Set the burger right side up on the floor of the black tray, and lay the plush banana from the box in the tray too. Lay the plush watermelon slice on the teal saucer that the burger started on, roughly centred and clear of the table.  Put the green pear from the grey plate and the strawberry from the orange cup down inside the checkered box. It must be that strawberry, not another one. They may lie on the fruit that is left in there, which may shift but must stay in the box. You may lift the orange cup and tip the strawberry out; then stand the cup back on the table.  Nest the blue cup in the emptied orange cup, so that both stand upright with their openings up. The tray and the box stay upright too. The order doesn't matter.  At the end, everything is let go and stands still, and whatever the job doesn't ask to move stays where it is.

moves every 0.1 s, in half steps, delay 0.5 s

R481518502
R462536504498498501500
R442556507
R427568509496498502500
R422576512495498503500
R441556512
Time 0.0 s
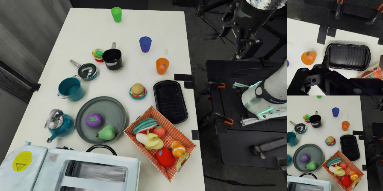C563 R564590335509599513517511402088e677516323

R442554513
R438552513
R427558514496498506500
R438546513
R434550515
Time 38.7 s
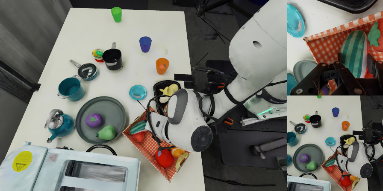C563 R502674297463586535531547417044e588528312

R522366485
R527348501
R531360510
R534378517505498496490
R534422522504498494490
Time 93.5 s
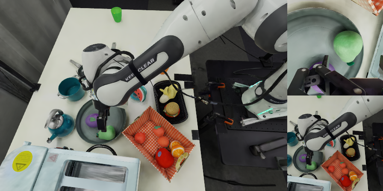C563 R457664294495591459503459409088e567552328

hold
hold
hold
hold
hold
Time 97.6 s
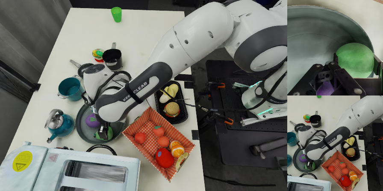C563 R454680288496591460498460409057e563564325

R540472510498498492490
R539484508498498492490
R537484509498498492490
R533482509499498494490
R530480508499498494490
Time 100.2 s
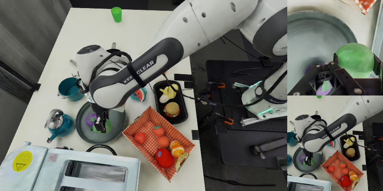C563 R456663291498591460498459409057e567553327

R504474498499500503490
R505450497500498504490
R523414494499498507490
R542384491498496510490
R584376486498496510490
R617382481499496512490
R635414482501496511490
R645446486502496508490
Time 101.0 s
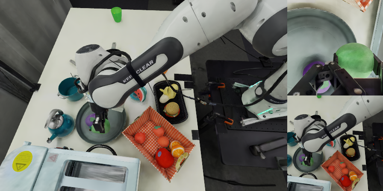C563 R455659290496591459499459409057e569550327

R645470490503498507490
R640492493503498507490
R636504494504498509490
R632510494502498510490
R623524494502500510490
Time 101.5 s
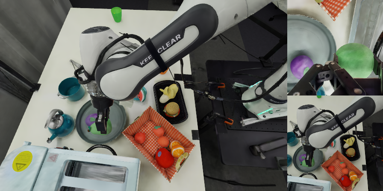C563 R464641284492589455504456411057e578536327

R616534495502500510490
R605540498504500509490
R593552501505498511490
R583560503505498511490
R575568505503498512490
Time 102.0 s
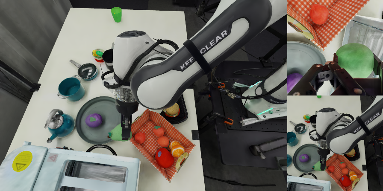C563 R483641279489588454509454411057e591524325

R561576507502498510490
R544584510502498510490
R529586511502498508490
R517564512503498505490
R509556509
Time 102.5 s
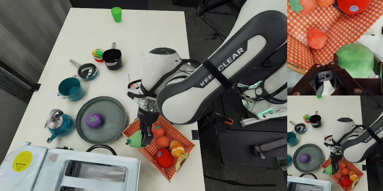C563 R500652275484587453513454412057e594521324

R502546508
R495540504
R495534504
R495530504
R496526506
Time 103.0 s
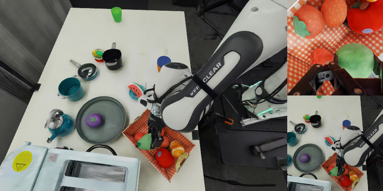C563 R506665275482586452516455412057e590525326

R498524505
R499522507
R499522507
R499522507
R498518505
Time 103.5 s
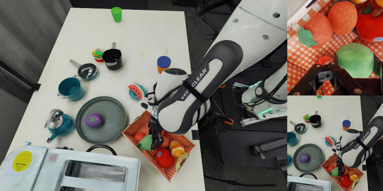C563 R507672275482586452516455412057e585529327

R498512505
R497506503
R497502503502502504519
R497502503502502504519
R497502503502502504519
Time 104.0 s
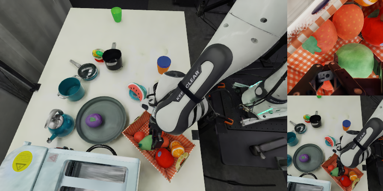C563 R507675275482586452516455412057e583531328

R498502505501500502513
R500502504
R500500504
hold
hold
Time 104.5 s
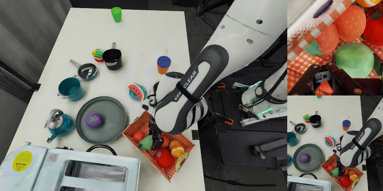C563 R507676275481586453516455412068e582532329

hold
hold
hold
hold
hold
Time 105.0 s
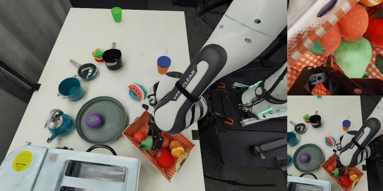C563 R507676276480586453516455412077e582532330

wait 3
R505482511
R509462520
R513426527
R521394532
R525370526
R530356521
R534370515502500495500
R536388512503500492500
R535428510503500492500
R533462509503502492500
R530486508501502493500
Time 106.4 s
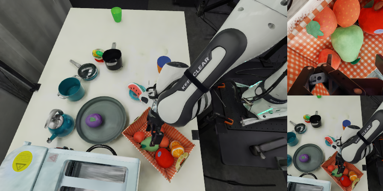C563 R505664279478585452518455412077e589525329

R527496505501500493500
R521498503501500493500
R519494502501500493500
R514492502
R511492499
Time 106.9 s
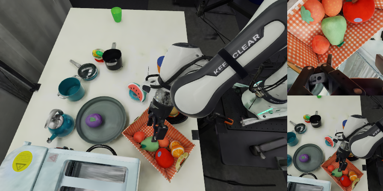C563 R506648280478585453518456412077e603516325

R506494499
R504496498
hold
hold
R498504501
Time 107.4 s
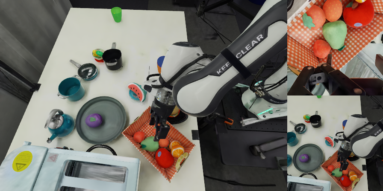C563 R508648281480586453517456412077e605516325

R498504501
hold
hold
hold
hold
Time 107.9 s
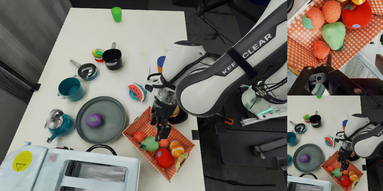C563 R509648281481586454516456412077e606515324

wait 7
R496500500
R496498500
R496498500
R496498500
R496498500
hold
hold
hold
hold
hold
hold
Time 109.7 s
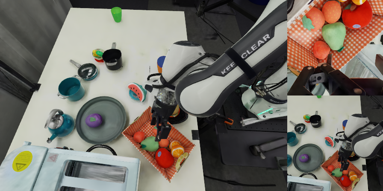C563 R509648281481586453516456412077e606515324

hold
hold
hold
hold
hold
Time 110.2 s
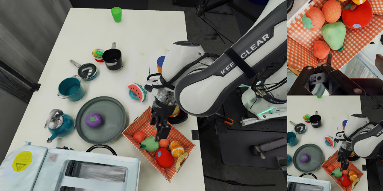C563 R509648281481586453516456412077e606515324

done
